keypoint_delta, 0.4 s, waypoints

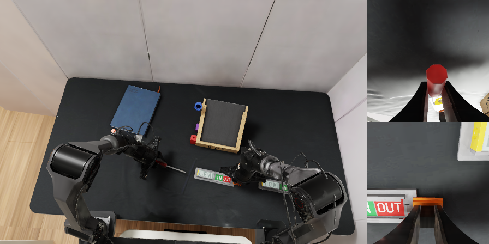R 217 990 205, -2 100 -9, 98 0 -22, 13. L -75 973 265, 55 83 -10, 32 -10 94, 14. Camera 1012, 1 91 41, 100 -1 0

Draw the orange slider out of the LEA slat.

R500500500513500497487500503 L526522499509490480522483504
